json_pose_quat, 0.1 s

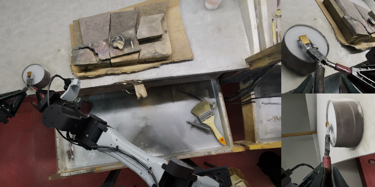R 446 313 288, 67 71 -23, -22 -11 -97, 9. L 453 379 296, 64 -64 -43, -38 -75 54, 32. Camera 296 4 804, 17 -3 -98, -18 -98 0
{"right": {"position": [0.446, 0.313, 0.288], "rotation": [0.587, -0.715, 0.321, -0.203], "gripper": 0.009}, "left": {"position": [0.453, 0.379, 0.296], "rotation": [0.348, 0.845, -0.060, 0.402], "gripper": 0.032}}

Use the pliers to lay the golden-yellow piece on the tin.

{"right": {"position": [0.448, 0.312, 0.293], "rotation": [0.595, -0.709, 0.328, -0.188], "gripper": 0.000}, "left": {"position": [0.456, 0.406, 0.270], "rotation": [0.324, 0.849, -0.099, 0.407]}}
